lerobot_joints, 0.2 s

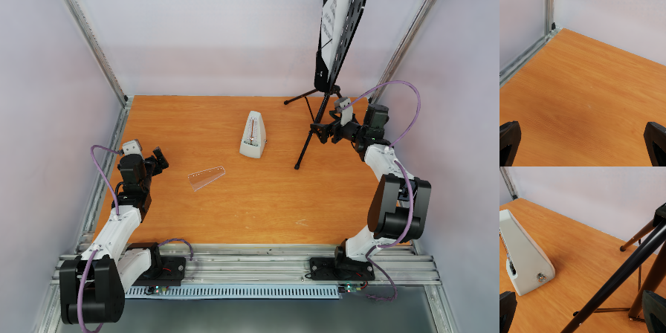R joints -10 91 61 1 -47 -19, 447 -256 221, 71 62 -33, 64 -76 -6, 92. L joints 3 55 23 9 -10 -17, 330 344 172, 90 20 -38, 29 -93 21, 92. Camera -172 6 942, 51 -1 -86, 0 -100 1
{"right_j1.pos": -9.6, "right_j2.pos": 90.9, "right_j3.pos": 60.9, "right_j4.pos": 1.1, "right_j5.pos": -47.4, "right_j6.pos": -19.1, "right_grip.pos": 100, "left_j1.pos": 2.5, "left_j2.pos": 54.8, "left_j3.pos": 23.3, "left_j4.pos": 9.5, "left_j5.pos": -9.5, "left_j6.pos": -16.9, "left_grip.pos": 100}

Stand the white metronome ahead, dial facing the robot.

{"right_j1.pos": 0.1, "right_j2.pos": 82.3, "right_j3.pos": 51.2, "right_j4.pos": 10.6, "right_j5.pos": -25.9, "right_j6.pos": -8.4, "right_grip.pos": 100, "left_j1.pos": 2.5, "left_j2.pos": 54.8, "left_j3.pos": 23.3, "left_j4.pos": 9.5, "left_j5.pos": -9.5, "left_j6.pos": -16.9, "left_grip.pos": 100}
